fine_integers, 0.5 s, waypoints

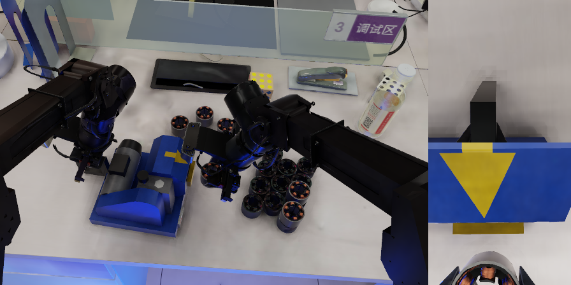R 375 -34 80, 8 47 -88, 98 -18 0, 43. L 421 214 60, 6 32 -95, 98 -18 0, 14. Camera 3 -2 715, 58 -5 -82, -3 -100 4
37500,-3356,7953,-21305,-17720,-5398,4314,42109,21407,5975,-22361,-18610,-3701,1413

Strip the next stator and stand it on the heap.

37547,-3017,7722,-21189,-17723,-5505,2830,41588,19975,5594,-22820,-18574,-2976,0
